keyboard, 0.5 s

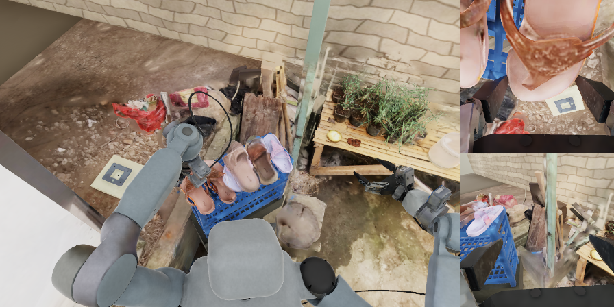R 425 783 453, -47 28 84, 88 1 48, 101. L -181 866 457, -15 98 15, -71 0 -71, 77. Camera 1217, -2 84 54, 100 3 0

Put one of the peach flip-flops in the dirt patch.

L> r21 i1 l1 x41
